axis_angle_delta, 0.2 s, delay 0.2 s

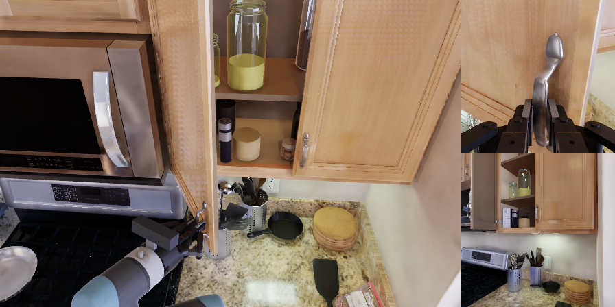R 412 116 601, 86 -43 -26, -44 -90 0, 12. Camera -120 -1 1214, 79 6 -60, 7 -100 0

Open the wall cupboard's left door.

position: -0.3 0.5 0.1; rotation: 0.20 -0.26 -0.94 0.3; gripper: 2.4
